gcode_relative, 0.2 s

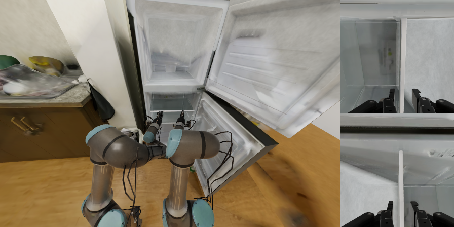R 680 -239 720, 94 -34 -3, -4 0 -100, 31. L 680 -32 718, 94 -35 -4, 4 0 100, 31. Camera -28 -13 1305, 76 -11 -64, -10 -99 5

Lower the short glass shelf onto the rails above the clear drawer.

T1 G91 G1 X12.0 Y-4.2 Z-0.2 A-0.2 B-0.6 C-0.1 S20.2
T2 G91 G1 X12.1 Y-3.9 Z-0.5 A-0.2 B-0.6 C-0.1 S20.2
